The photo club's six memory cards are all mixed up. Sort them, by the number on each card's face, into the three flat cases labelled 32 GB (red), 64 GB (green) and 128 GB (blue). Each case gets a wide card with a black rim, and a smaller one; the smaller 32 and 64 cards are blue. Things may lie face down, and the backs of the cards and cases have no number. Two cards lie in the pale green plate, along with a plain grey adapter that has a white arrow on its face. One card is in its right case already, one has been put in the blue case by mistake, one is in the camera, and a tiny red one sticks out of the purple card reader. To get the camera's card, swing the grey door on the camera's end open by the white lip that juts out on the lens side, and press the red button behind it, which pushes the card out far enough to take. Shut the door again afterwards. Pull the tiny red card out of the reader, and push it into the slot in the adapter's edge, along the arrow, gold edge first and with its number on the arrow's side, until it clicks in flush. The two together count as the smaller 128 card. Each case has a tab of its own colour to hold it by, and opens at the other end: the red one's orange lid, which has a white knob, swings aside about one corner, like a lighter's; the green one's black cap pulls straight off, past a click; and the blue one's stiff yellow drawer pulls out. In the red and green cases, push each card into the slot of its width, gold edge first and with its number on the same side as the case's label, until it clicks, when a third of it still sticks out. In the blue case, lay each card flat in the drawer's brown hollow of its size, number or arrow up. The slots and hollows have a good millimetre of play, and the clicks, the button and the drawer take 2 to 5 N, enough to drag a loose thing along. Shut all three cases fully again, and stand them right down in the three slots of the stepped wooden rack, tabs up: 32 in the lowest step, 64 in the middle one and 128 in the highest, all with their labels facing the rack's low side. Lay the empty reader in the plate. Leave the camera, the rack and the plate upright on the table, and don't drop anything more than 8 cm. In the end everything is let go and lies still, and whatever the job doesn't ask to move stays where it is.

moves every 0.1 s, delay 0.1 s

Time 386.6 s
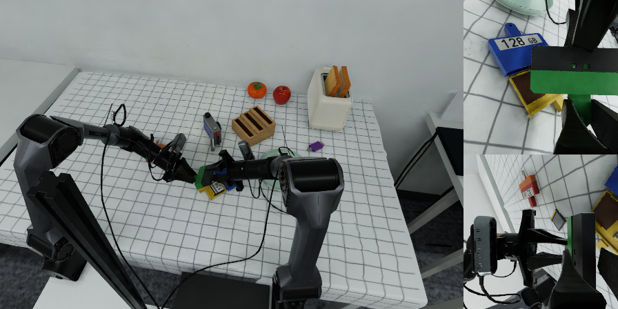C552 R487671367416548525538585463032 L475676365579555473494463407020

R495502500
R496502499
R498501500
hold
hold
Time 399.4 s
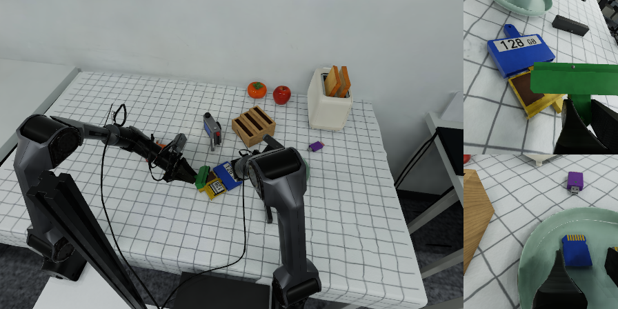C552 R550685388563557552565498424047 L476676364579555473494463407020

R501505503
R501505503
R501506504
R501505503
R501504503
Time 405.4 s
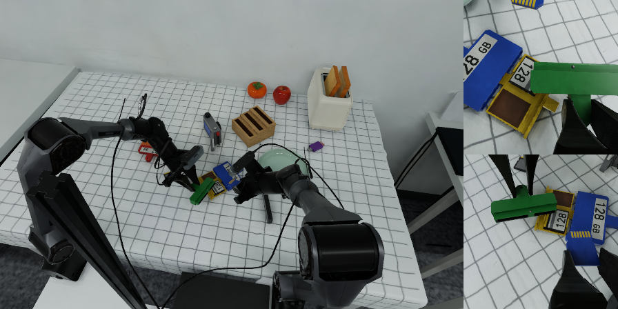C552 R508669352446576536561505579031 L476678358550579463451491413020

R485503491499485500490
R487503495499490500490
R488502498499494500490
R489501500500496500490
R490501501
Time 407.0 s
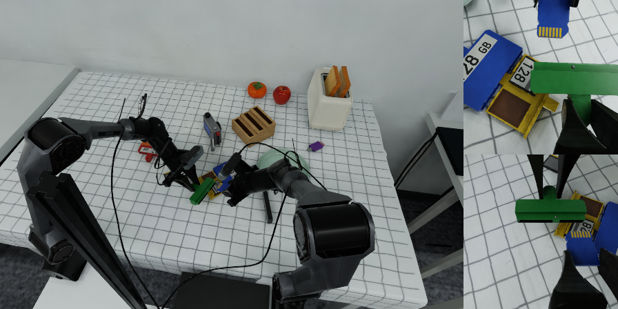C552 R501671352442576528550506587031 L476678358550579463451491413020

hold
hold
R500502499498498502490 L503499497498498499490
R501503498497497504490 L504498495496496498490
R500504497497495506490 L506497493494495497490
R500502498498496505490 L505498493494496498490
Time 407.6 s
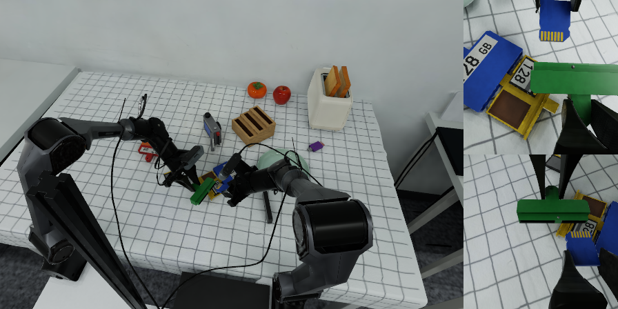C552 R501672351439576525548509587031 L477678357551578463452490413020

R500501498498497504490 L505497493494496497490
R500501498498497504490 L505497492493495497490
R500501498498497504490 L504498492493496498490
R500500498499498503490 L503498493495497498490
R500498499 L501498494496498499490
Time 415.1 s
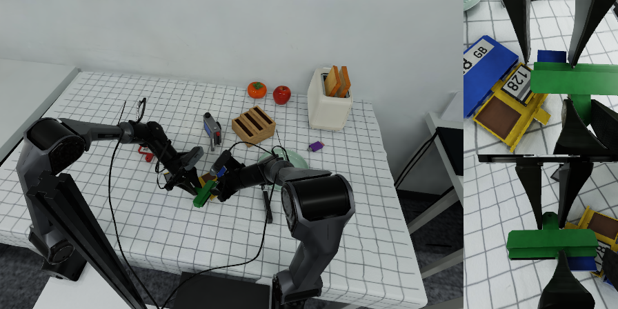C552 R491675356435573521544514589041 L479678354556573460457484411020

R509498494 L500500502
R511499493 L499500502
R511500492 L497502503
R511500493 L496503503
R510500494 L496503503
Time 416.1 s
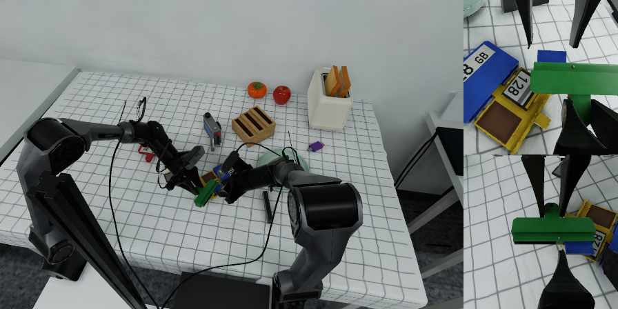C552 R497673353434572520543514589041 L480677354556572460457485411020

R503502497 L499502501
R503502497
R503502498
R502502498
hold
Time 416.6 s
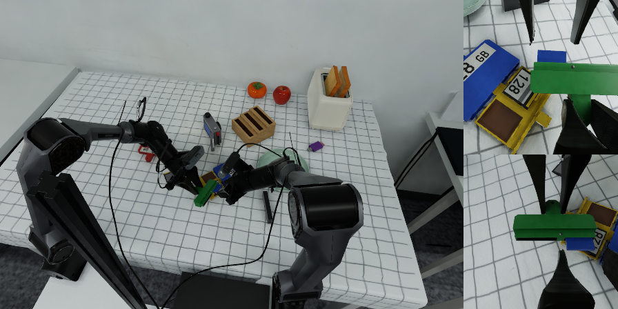C552 R497673353434572520543514589041 L479677354556573461457485411020

hold
hold
hold
hold
R500500501501500500521 L488497509500496500490
R500500501501500500521 L477495518500492500490
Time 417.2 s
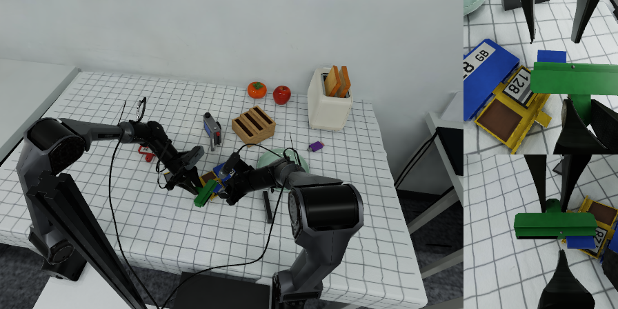C552 R497673353434573520542514590056 L477677356557573462460484410020

R500500501500500500511 L468492525500488500490
L475493519500491500490
L475494518500491500490
L472495520500490500490
L467495522500489500490
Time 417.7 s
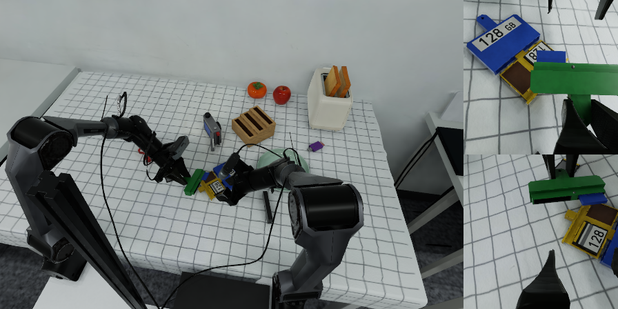C552 R497673352434573520542514590062 L466675365562573472476484404020

L474495518500492499490
R499498503501501499500 L474496517500492499490
R499498506501502499500 L472496519500491499490
R498497508502503498500 L468496521500489499490
R498496508503502498500 L475496516500492499490
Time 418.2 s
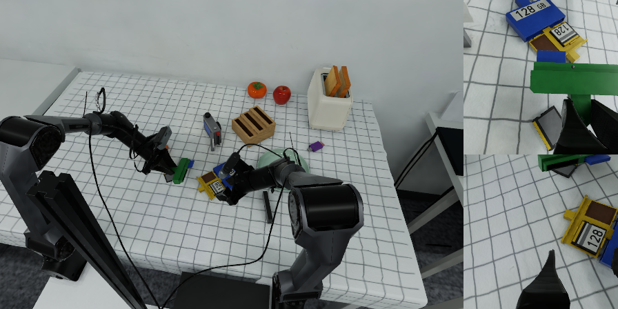C552 R498673353435573521544514588062 L454675374565574482490485402020

R495497512503503497500 L475496516499492499490
R492498515503505496500 L473497518499491499490
R490499519503507495500 L469497521499489499490
R493500515502505496500 L475497517500492499490
R490502518502507496500 L475498518500492499490
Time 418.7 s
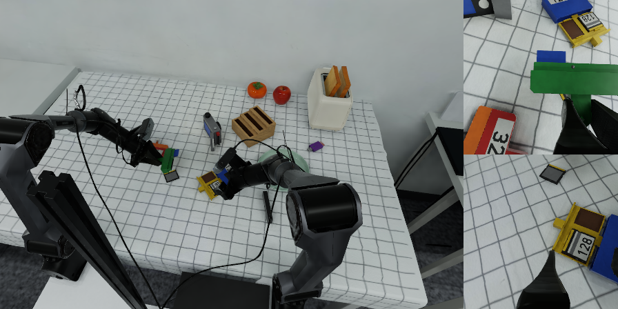C552 R495672359440575528552509585062 L441675383568574494507485401020

R486505520502509495500 L473499521500491499490
R482507523502512494500 L469500524499489499490
R486505519502510495500 L476500519499492499490
R483505519503511496500 L476501519499492499490
R479505520504513497500 L473502521499490499490
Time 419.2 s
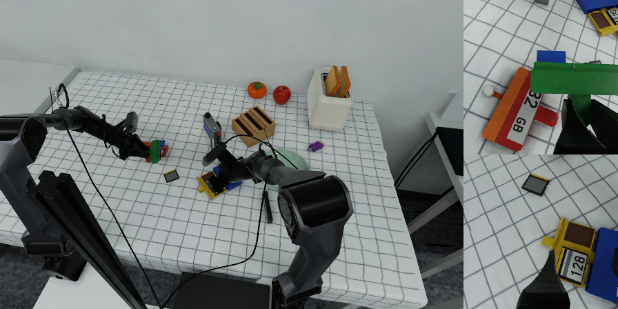C552 R489674365448577536562505579062 L431675391568574503519486403020

R474506522505515497500 L470503524499489499490
R482504518504512498500 L478502518499491499490
R477504516505513500500 L485502514499494499490
R469504516507514501500 L489502512500495499490
R469504515507514501500 L491501511500496499490
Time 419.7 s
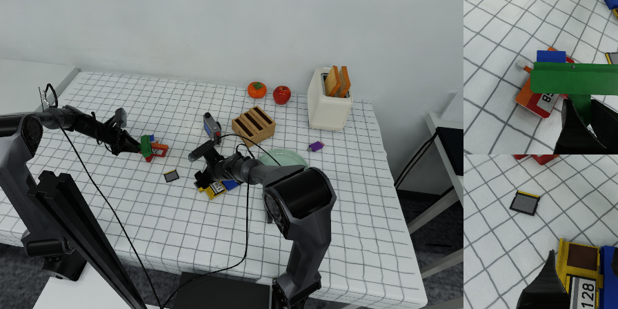C552 R478677372458576550575499566062 L422677397567574510530485406020

R465503512508515504500 L494500508500497499490
R463503508508515506500 L498499506
R463502507510514507500 L500498505
R474500505508508504500 L501498505
R479501503507506504500 L501498504
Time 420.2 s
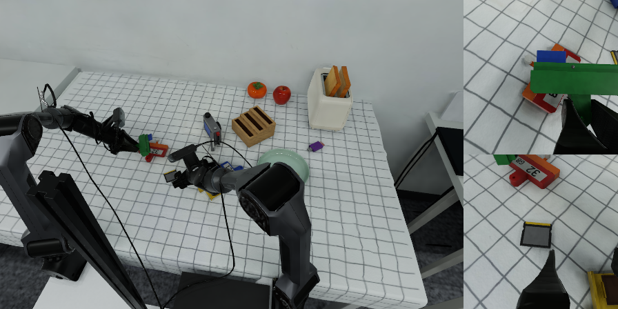C552 R465679374463569562586499552062 L420677398567574511531485406020

R481502501506505503500 L501499504
R481503500506506504500 L501499503
R481502499506504503500 L501499502
R484500500505504503500
R487499500505503503500
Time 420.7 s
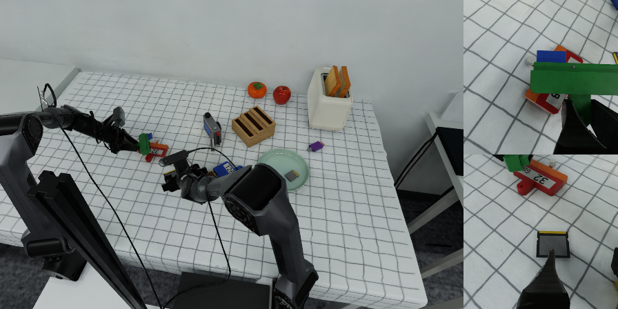C552 R460681373465565568589500546062 L420677399567573511532485406020

R488499500504503502500
R491499501504502502500
R491500500504502501500
R491501500503502501500
R492501500503501501500
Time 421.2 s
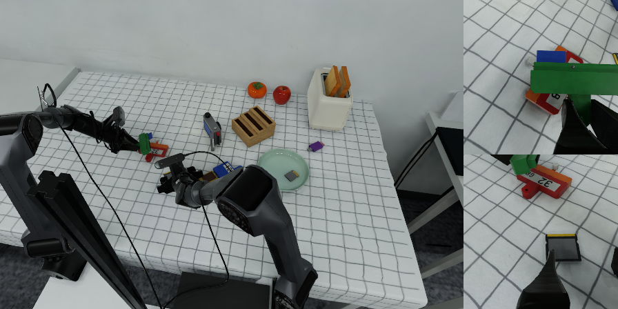C552 R457682373465562570590501544062 L420677399567573511532485406020

R494499501503501501500
R496498501
R496497501
R497498501
R497498501
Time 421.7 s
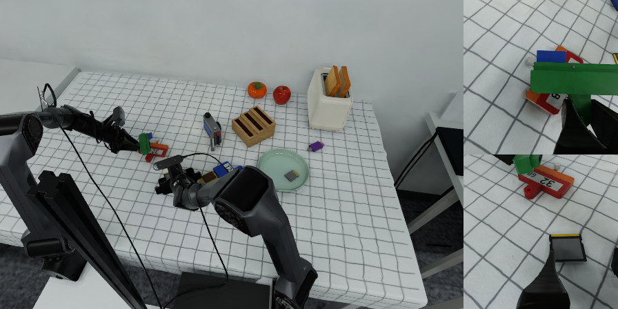C552 R457683372466562571590501543062 L420677399567573511532485406020

R497498501
R498498501
R498498501
hold
hold
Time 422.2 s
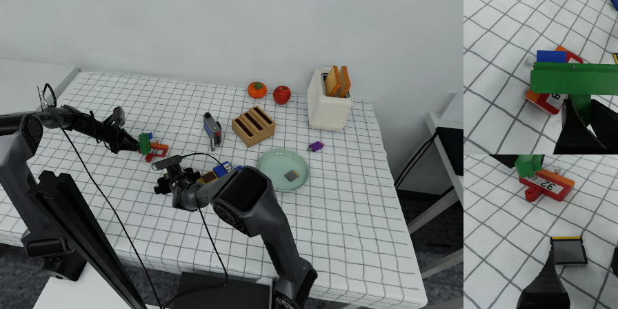C552 R456682373466560572590500543062 L420677399567573511532485406020

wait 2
R497504500
R492507501501499501500
R493507501
R494507501
R496507502
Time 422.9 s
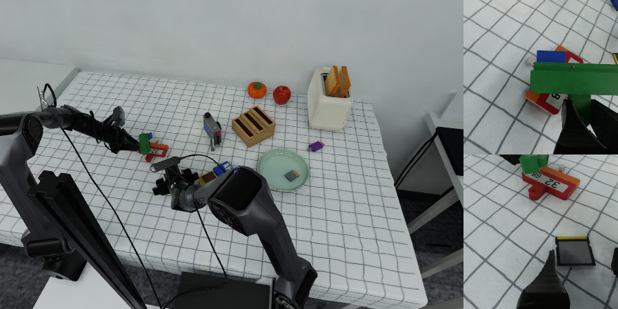C552 R454684373465560572590500544062 L420677399567573511532485406020

R497507502
R498508502
R498508502
R499507502
R499505502
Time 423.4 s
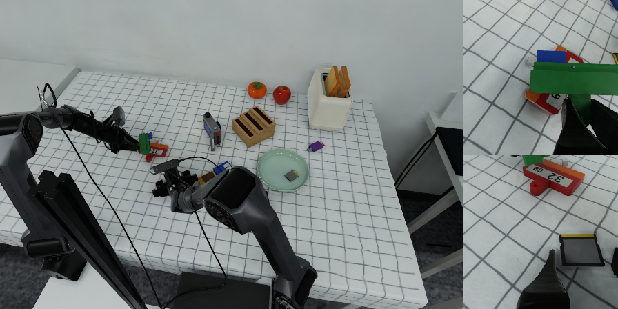C552 R453688374465560572590500544062 L420677399567573511532485406020

R500504502
R500502502
R501502501
hold
hold
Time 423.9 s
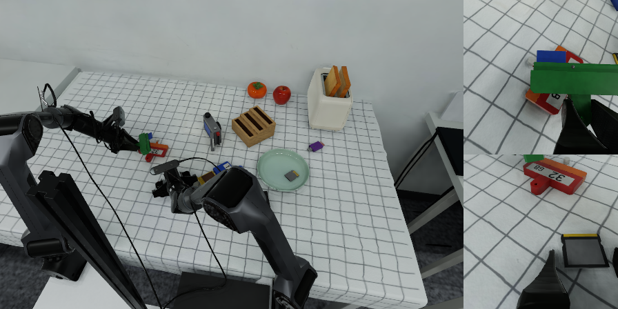C552 R452689374464559572590500544062 L420677399567573511532485406020

hold
R501502500
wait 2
R501501500500500500460
R501501500500500500460
R501501499500500500460
R501501499500500500460
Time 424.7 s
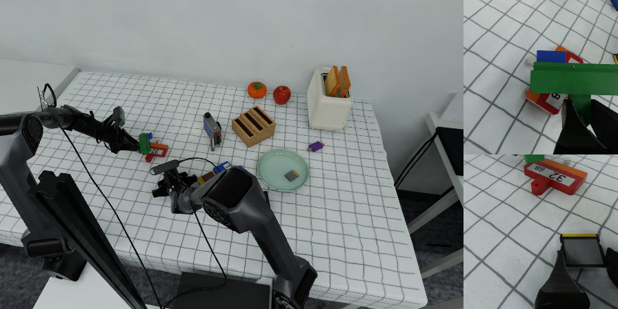C552 R452689374464559572590501544045 L420677399567573511532485406020

R501501499500500500460
R501501499500500500460
hold
hold
hold
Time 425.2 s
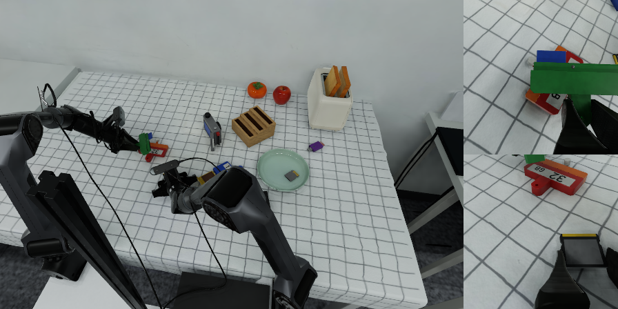C552 R452689374464558573590501544045 L420677399567573511532485406020

hold
R502490497
R503480495
R503472494
R502465495
R499470496500498501490
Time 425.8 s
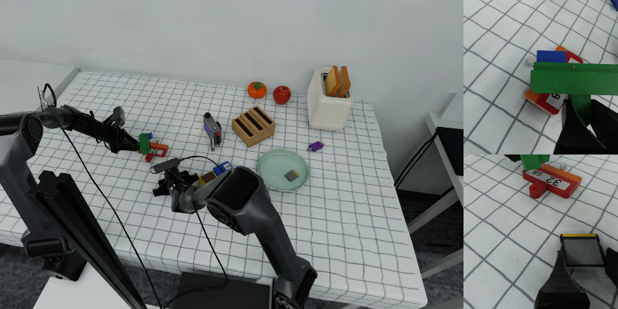C552 R454683373465559573590500543045 L420677399567573511532485406020

R498477498499497500490
R497484501497493498490
R496487502495489497490
R496488505494485497490
R496487506494482496490
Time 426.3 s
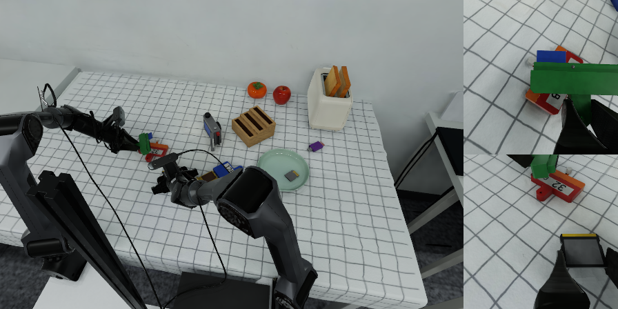C552 R454680371460565565585499553045 L420677399567573511532485406020

R496488504494478496490
R496488502495476497490
R497487499495475499490
R498486497497474499490
R499484495498473501490 L501497496500501501490
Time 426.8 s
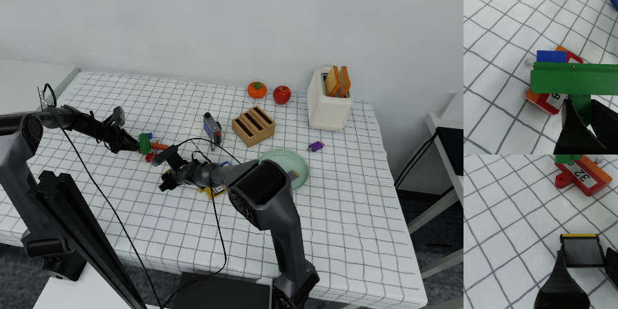C552 R455680370447575541562501578045 L420677399567573511532485406020

R499483494498473503490 L503495492500502501490
R500481493499473505490 L507492480500506503490
R501480491500473507490 L511490469500510505490
R502480491500476508490 L515491459500514507490
R502481491501479508490 L517494454500516508490
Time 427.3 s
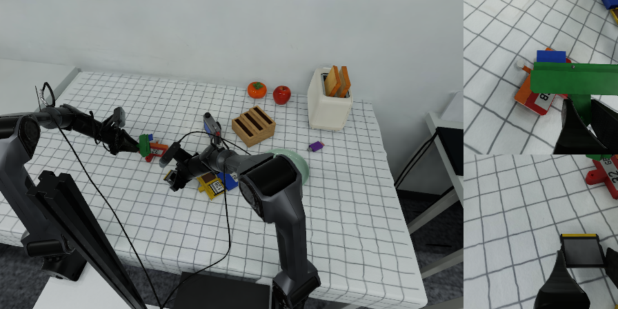C552 R458677366434573518532506594045 L424674391565576506524488404020

R501482493501482508490 L515496456500515507490
R502485493501483508490 L514500457500514507490
R501486494500485508490 L512502461500513507490
R501488494500487508490 L510503466500512506490
R500488495500490508490 L507504473501510506490
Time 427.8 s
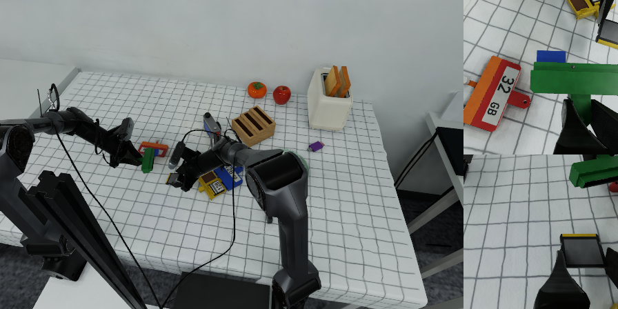C552 R460675363428569504513509599045 L430673377560580495508488401020

R499488497500492507490 L505504479501508505490
R494489499500494506490 L503504483501506505490
R489490499500495505490 L502505487502505504490
R487491500501495505490 L501505490502504504490
R486491499501495505490 L500505492502503503490
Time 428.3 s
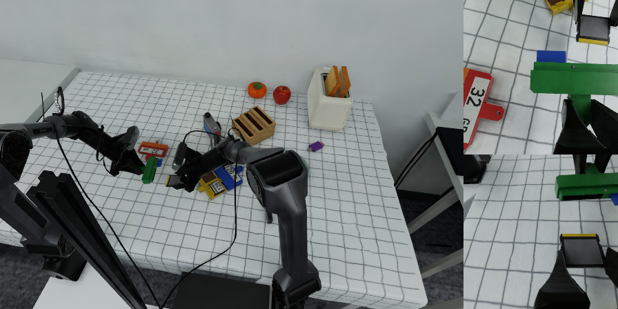C552 R460675361426567498506510599045 L432673370556582490500488401020

R488491499501496505490 L499504495502502503490
R487490499501497505490 L498503497502502503490
R486489500501498504490 L498503499502501503490
R485489501501498504490 L498503499
R488489502500499504490 L498502500
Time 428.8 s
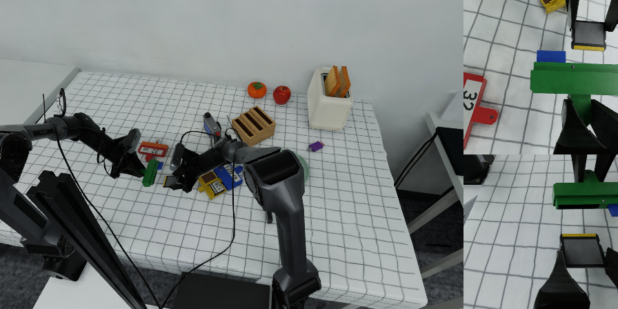C552 R457675361425566496503510599045 L433674368555583490499489401020

R491491502500500503490 L497502499
R494491502500500503490 L498502499
R494490502500500503490 L499502500
R494491502501500503490
R494490502501500503490
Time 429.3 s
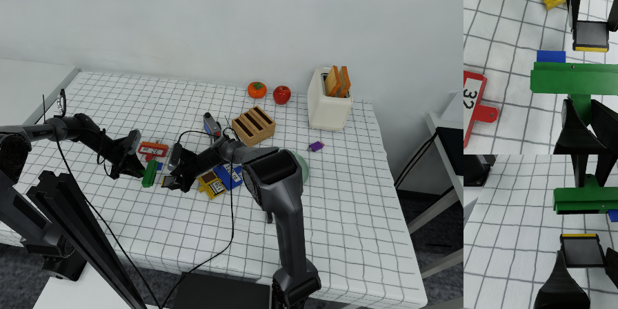C552 R456675361424565496503510599045 L432674368554584491498490401020

R495492501501499503490
R497493501
R498495500
R499498499
hold
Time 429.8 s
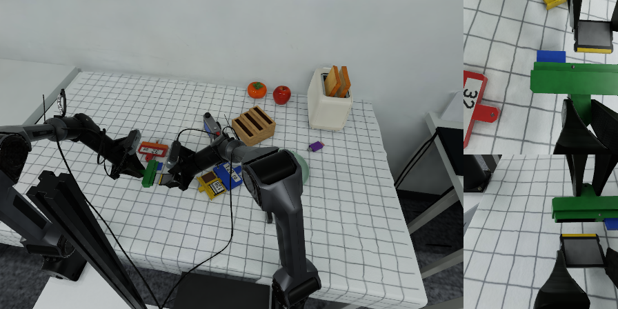C552 R454673361423564496503510599045 L432674368554584491498490401020

hold
hold
R498499500
R495498500
R492497500
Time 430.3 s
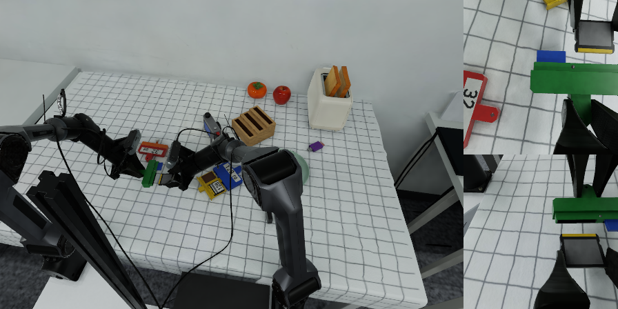C552 R454673361423563496502509600045 L432674368554584491499490401020

R492497500
R494499500
R496501501
R498503501
R500504501
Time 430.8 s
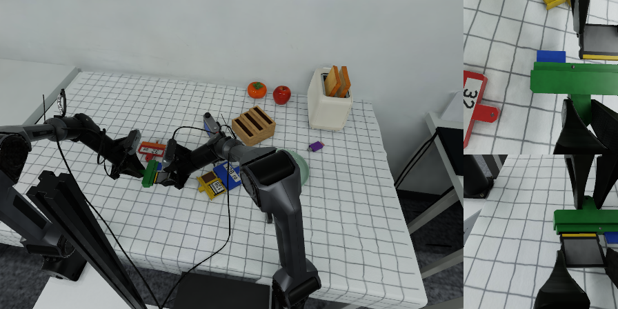C552 R451670361422562496502509600045 L432674368554584491499490401020

R501504500
R501504500
R501504500
R501504501
R501502501
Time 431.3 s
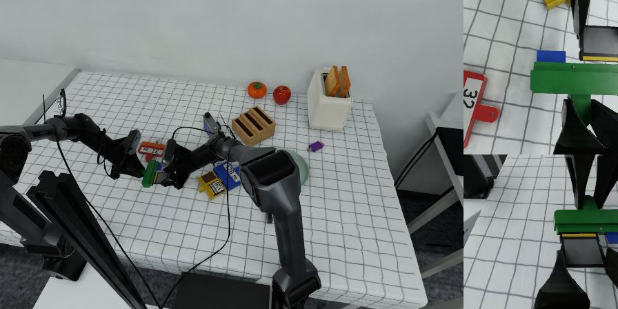C552 R451671361423563495502510600045 L432674368554584491499490401020

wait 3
R499500500
R498500500
R497500500
R496500500
R496500501
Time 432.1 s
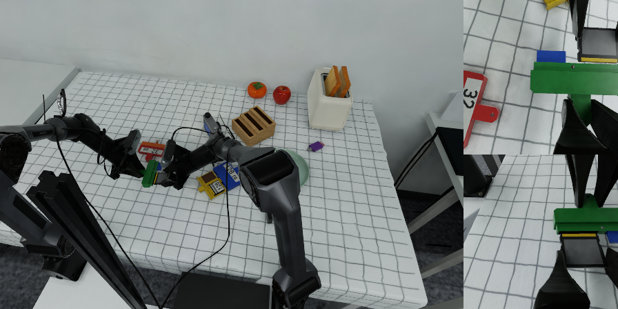C552 R451672361423564496502509600045 L432674368554584491499490401020

R496500501
R496500501
R496500501
R497500501
R498500500
